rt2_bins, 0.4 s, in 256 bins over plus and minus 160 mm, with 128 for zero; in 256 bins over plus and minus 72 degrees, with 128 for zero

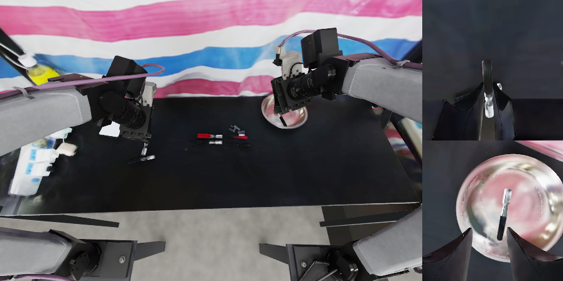R 425 -213 74, 47 21 -85, 41 -91 0, 40. L 316 202 62, 33 -4 -94, -11 -99 0, 9. Camera 57 -2 551, 46 2 -89, 2 -100 -1

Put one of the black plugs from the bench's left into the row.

0 128 119 92 127 129 123 138 136 121 121 127 127 199 255
